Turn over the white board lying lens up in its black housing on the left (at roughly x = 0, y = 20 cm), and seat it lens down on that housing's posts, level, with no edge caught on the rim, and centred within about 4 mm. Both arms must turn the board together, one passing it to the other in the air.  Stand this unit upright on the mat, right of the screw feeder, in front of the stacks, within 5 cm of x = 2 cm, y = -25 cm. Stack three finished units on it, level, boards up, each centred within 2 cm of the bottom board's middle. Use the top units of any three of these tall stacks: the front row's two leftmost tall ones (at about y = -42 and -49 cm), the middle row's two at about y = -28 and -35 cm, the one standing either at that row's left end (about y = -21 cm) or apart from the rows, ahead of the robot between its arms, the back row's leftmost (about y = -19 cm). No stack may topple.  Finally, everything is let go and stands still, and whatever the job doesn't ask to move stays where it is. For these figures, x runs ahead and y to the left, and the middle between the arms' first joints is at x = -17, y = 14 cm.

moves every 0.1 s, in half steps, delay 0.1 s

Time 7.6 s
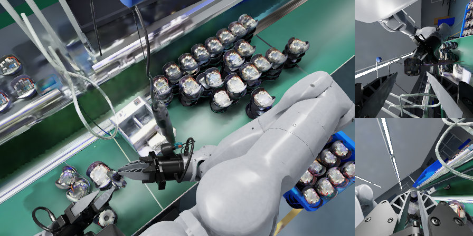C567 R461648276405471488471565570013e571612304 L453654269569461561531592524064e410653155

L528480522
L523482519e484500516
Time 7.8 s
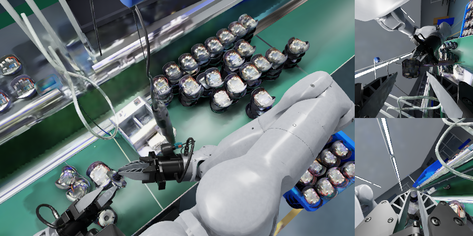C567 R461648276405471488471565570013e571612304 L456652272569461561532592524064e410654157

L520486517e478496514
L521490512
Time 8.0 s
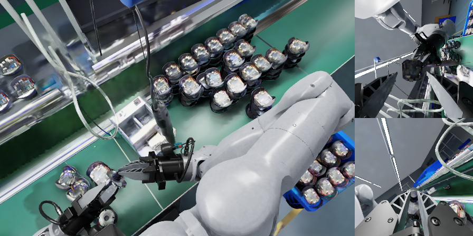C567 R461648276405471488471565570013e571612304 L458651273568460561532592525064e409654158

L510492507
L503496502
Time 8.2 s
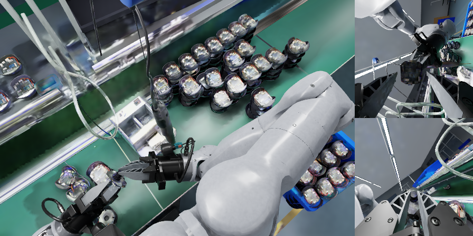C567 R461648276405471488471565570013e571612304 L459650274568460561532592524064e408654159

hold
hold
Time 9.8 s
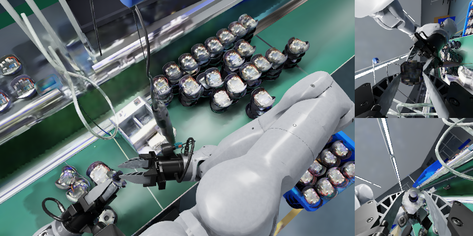C567 R461648276405470488471565570048e572612304 L459650273568460561532592524045e408653158

R566526510501502498524 L441544463477514523490e426420487
R587532512502500497511 L446544472462524532490e410406503
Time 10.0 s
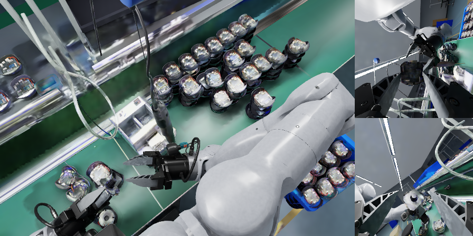C567 R468650277406469487470564570077e575610301 L452655269573468560528595515045e401646157

R596538516517496493500 L453534479461530538490
R598540520531492490500 L459528486462528539490
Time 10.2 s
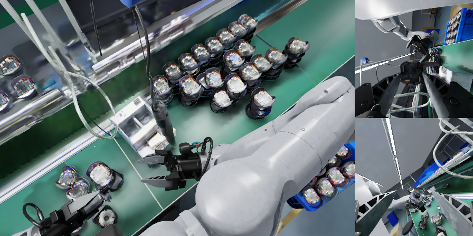C567 R475652277406471485469563571078e578608298 L449658267581483557520598502045e395640157

R584534523542488488500 L461524490463528538490
R569528524549486486500 L461522490463530538490e414376569
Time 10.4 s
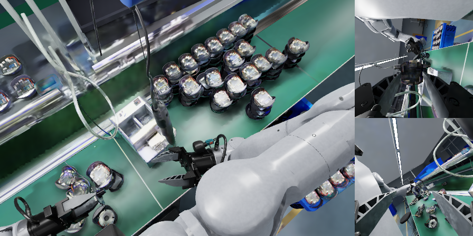C567 R485656278405476477468555577078e582604292 L446661265587500549507599487045e389633160

R563522525551486487500 L455530488460526543490e420350583
R563524525550486489500 L446538484451528551490e428324598
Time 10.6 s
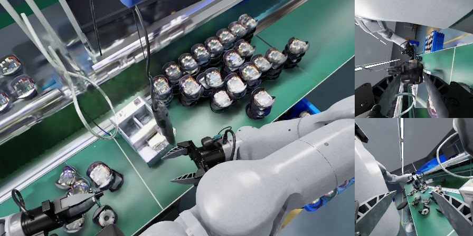C567 R493660280407488466464539585078e586600285 L445663264591513540496597477045e382624166

R564524523549486486500 L431550476444524566490e444326590
R565522526549486486500 L416562470435520579490e457326585
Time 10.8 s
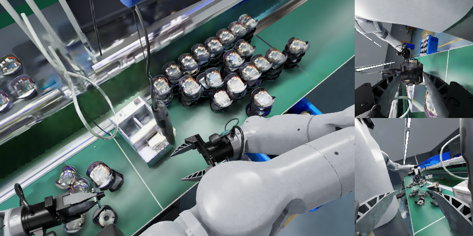C567 R499663282409499459460525588078e588598281 L445665264592522533488595470045e378618171

R572518544547494479500 L405572465433512592490e472330571
R576518559544502472500 L402576458432504599490e483340562
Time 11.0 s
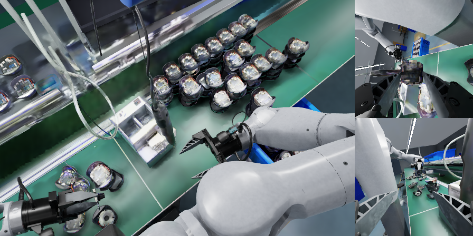C567 R506665285411513456458513590078e590595275 L442669263588540525472587460045e375609177

R576510576534516465500 L407572454438494601490e495362545
R573504588525528464500e509470425 L423564453449488593490e502392538
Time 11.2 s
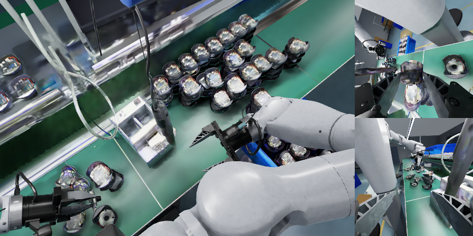C567 R514666292412529463463506593078e591592268 L435677261572567516451567444045e374599181

R567498592517536463500e505470435 L452548461465486578490e504430540
R562494593511540464500 L480538473479488561490
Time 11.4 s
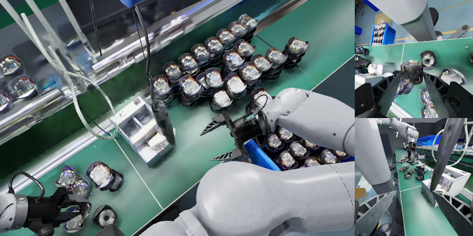C567 R521667302413542476476505597078e591589262 L429683257547588509438540432045e375591186

R561492590510540465500 L489538478481488555490
R561494587510538465500 L491540479479490554490
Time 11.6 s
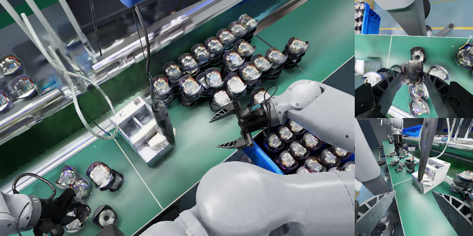C567 R527666312416554490491504599078e591586257 L427687255528596505437523426045e375587193

R548494571508530471500 L493534483484492543490
R536494553506524477500 L498526486489496534490
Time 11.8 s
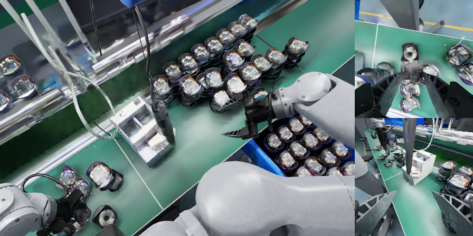C567 R531666318421561499500502600078e591584255 L425690254515599501437510423045e376585200

R519498525501512488500 L499514492493498517490
R505500503 L505504496
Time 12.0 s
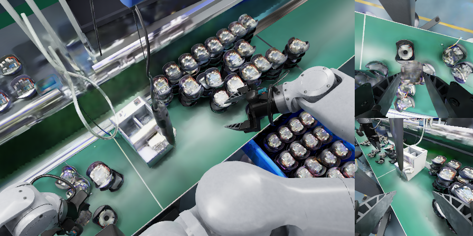C567 R534665323426567507508500600078e590582254 L425693252504600497438501422045e377584207

hold
hold
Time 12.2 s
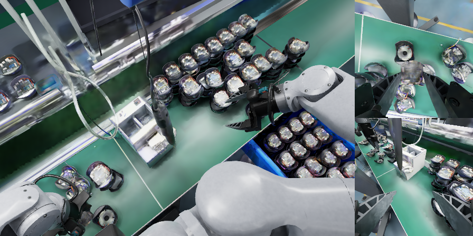C567 R534666323426567506508500600078e590582254 L425693252504600497437501422045e377585209

hold
L516510499
L531520498
L551534494
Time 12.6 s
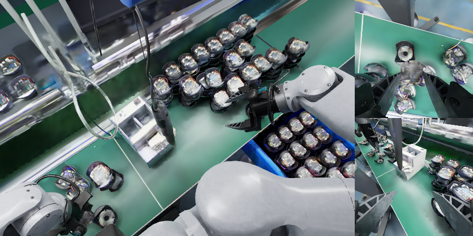C567 R534666323426567506508500600078e590582254 L428695252504600497438500421045e377586212

L562544492
L551548490
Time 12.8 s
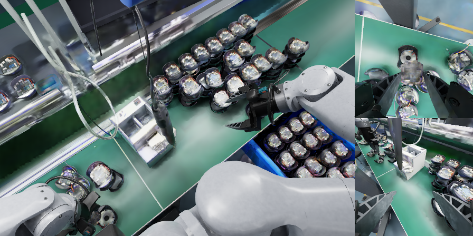C567 R534666323426567506508500600078e590582254 L432698252504600498438501421045e378588216

L535546493
L515542496
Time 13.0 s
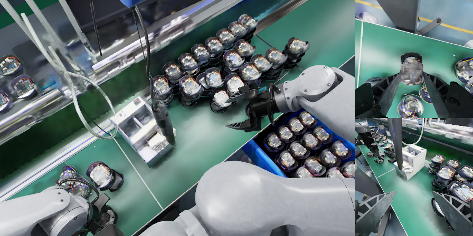C567 R534666323426567506508500600078e590582254 L437702251504600498438501422045e379592222

L505538496
L500528497
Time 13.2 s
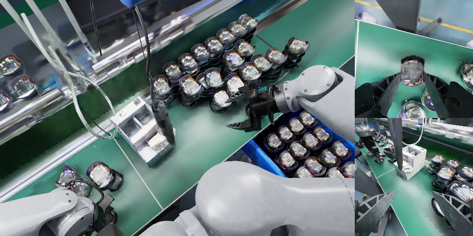C567 R534666323426567506508500600078e590582254 L438707251505600497437501422045e380595224

L498522499
L500512500
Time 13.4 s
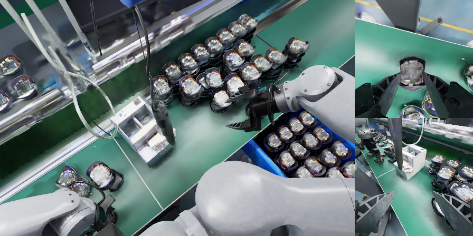C567 R534666323426567506508500600078e590582254 L438709251505600497437501422045e380596225

L500504500
hold
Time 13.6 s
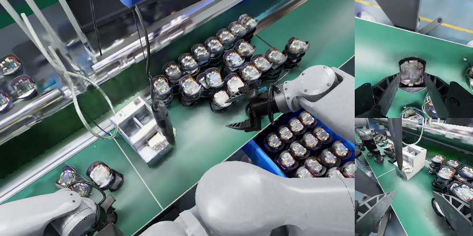C567 R534666323426567506508500600078e590582254 L438710250504600497437500422045e380597226

hold
R507500517497512493500 L500500500500500500529
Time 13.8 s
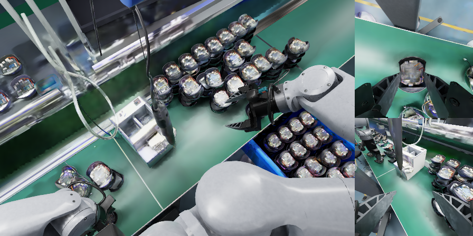C567 R534666323426567506508500600078e590582254 L438710250504600497437500422045e380597226

R516502533494522488500 L500500500500500500529
R524500553491534481500 L501508498500500500520
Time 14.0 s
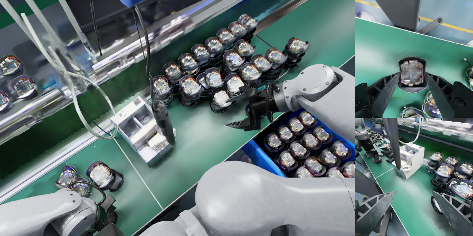C567 R536666326429570510516503599078e590581255 L438710250504600497437500422070e381597226

R531502566487544476500 L501518498
R532502569488546475500 L502522497
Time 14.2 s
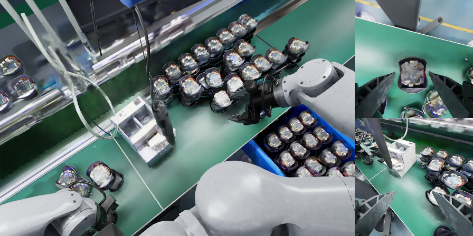C567 R538667331435575515529505596078e589580255 L438711251504600497437501422072e381598226

R531504571488546475500 L503522495
R529504570486546475500 L502512497
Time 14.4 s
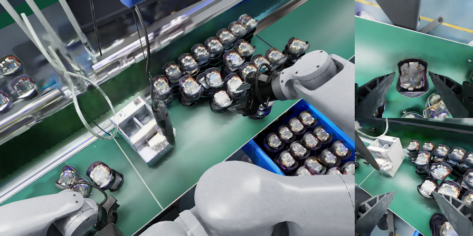C567 R543667340449583523550506586078e589579258 L439713250504600497438501422072e381599227

R529502570486544475500 L500504497
R528502571487544476500
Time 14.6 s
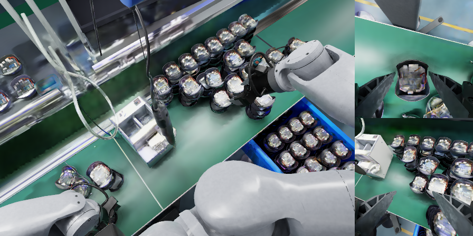C567 R546668347462589526565506576078e589579262 L439714250504600497438500422072e381600227

R527502573487546476500
R521502561489536480500
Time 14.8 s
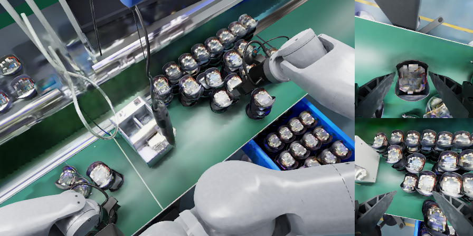C567 R550668354475593527578503562078e588581267 L439714250504600497438500422072e381600227

R510500549493526485500
R505500528497514493500
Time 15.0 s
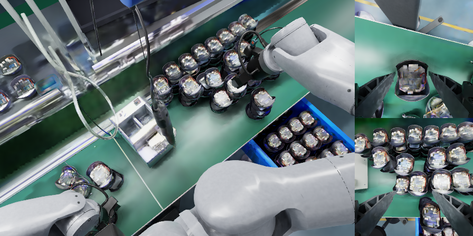C567 R552669358483595525584500554078e588583271 L439714250504600497437500422072e381600227

R496496512e495490511
R501496506e493484503
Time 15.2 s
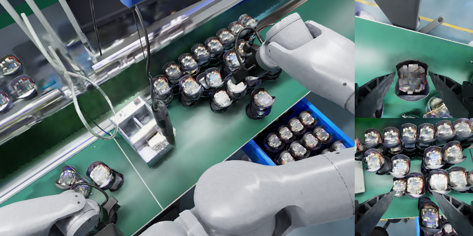C567 R551669360483595526584501553078e588583273 L439714250504600497437500422072e381600227

R506498502
R503498502
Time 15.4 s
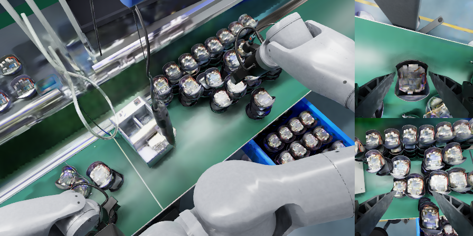C567 R551669359483595526584501554078e587582273 L439714250504600497437500422072e381600227

R503496502
R503498502
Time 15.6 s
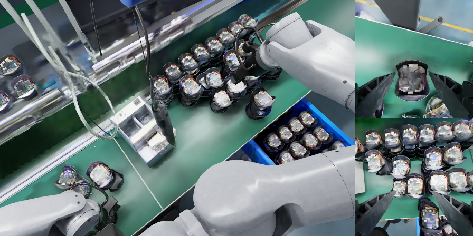C567 R551669359483595526585500553078e587582273 L439714250504600497437500422072e381600227

hold
hold
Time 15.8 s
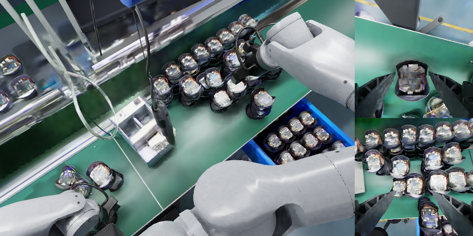C567 R552668360483595526585500553078e587582273 L439714250504600497437500422072e381600227

hold
hold
L500500500500502500477
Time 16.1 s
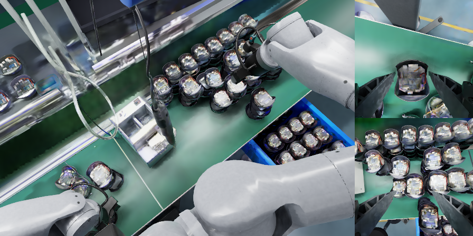C567 R552668360483595526585500553078e587582273 L439714250504600497437500422072e381600227

L500500500500502500477
L500500500500500500486
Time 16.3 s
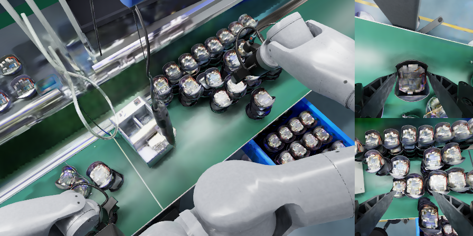C567 R552668360483595526585500553078e587582273 L439714250505600497437500422061e381600227

L500500500500500500491
L500500500500500500491
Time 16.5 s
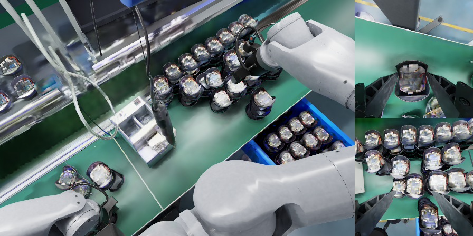C567 R552668360483595526585500553078e587582273 L439714250505600497437500422059e381600227

L500500500500500500491
L510484497500488500490
L516468494500476500490
L532474489500456500490
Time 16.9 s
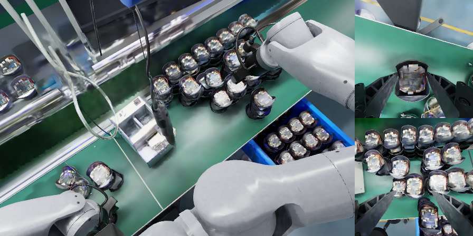C567 R552668360483595526585500553078e587582273 L440711249504600497444500417059e381600226

L542492483500440500490
L552500475500436497490
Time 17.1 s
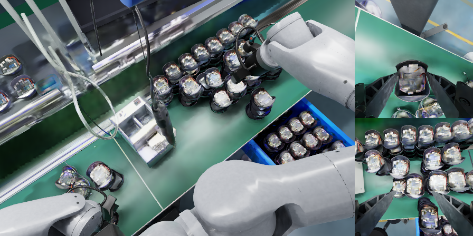C567 R552668360483595526585500553078e587582273 L443710248503600499464500407059e380604225

L555500475500436497490
L540516482500460497490
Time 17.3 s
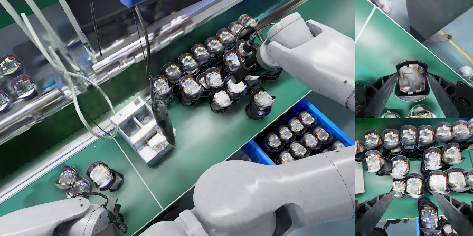C567 R552668360483595526585500553078e587582273 L447710246503600500488501401059e380611223

L525532488498482496490
L508524496498492499490
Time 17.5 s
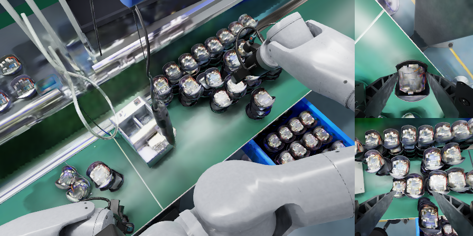C567 R552668360483595526585500553078e587582273 L450713245504600500495500400059e380617222

L505508496
hold
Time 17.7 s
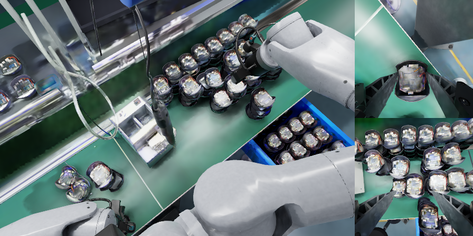C567 R552668360483595526585500553078e587582273 L450714245504600500496500400059e380618222

hold
hold
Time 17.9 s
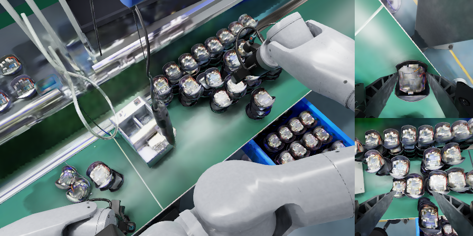C567 R552668360483595526585500553078e587582273 L450714245504600500496500400059e380618222

hold
hold
L503500500501502498514
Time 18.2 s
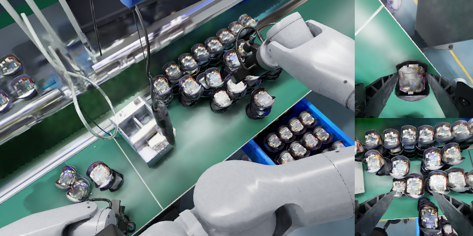C567 R552668360483595526585500553078e587582273 L450714245504600500496500400059e380618222

L503500500501502498514
L502500497499500484510
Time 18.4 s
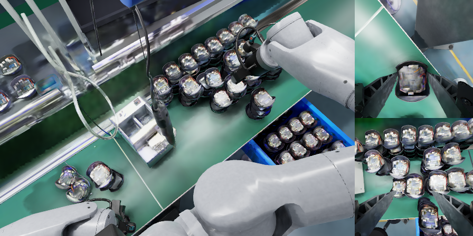C567 R552668360483595526585500553078e587582273 L450714245505600500496500400071e380618221

L503502500498498469500
L494504501497496452500
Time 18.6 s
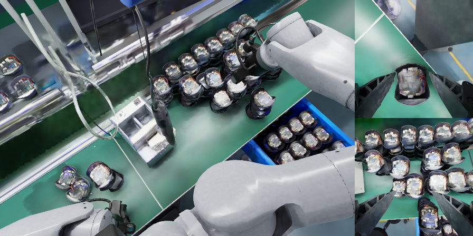C567 R552668360483595526585500553078e587582273 L452714245517599499495500400071e377617215

L494504501498494440500
L484504501497492449500
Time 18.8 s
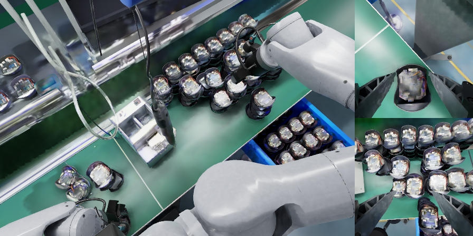C567 R552668360483595526585500553078e587582273 L453714245539592499494501400071e375616206

L487506501496494460500
L493504500498496482500
